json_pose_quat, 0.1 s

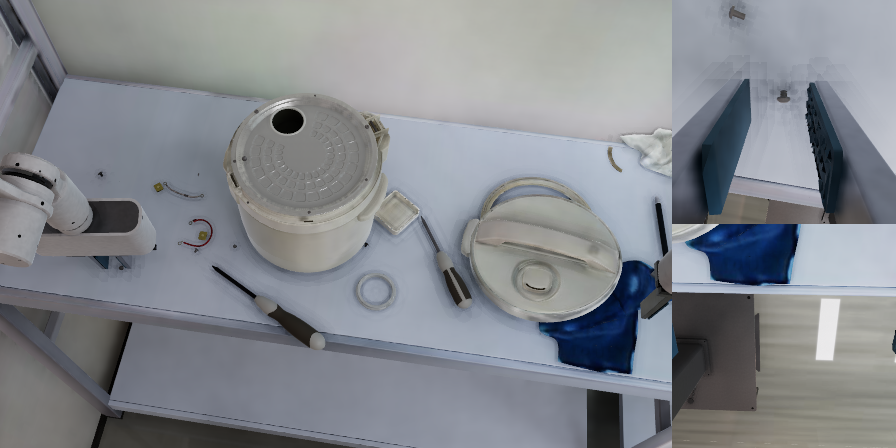R 417 -412 211, 3 2 -100, 3 -100 -2, 94. L 452 327 31, 14 3 -99, 17 -98 -1, 24. Camera 65 -57 983, 46 7 -88, 16 -99 0
{"right": {"position": [0.417, -0.412, 0.211], "rotation": [0.011, -1.000, -0.013, -0.014], "gripper": 0.094}, "left": {"position": [0.452, 0.327, 0.031], "rotation": [0.009, -0.994, -0.087, -0.070], "gripper": 0.024}}

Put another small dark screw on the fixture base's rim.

{"right": {"position": [0.418, -0.410, 0.213], "rotation": [0.011, -1.000, -0.013, -0.015]}, "left": {"position": [0.452, 0.327, 0.022], "rotation": [0.008, -0.994, -0.087, -0.071]}}
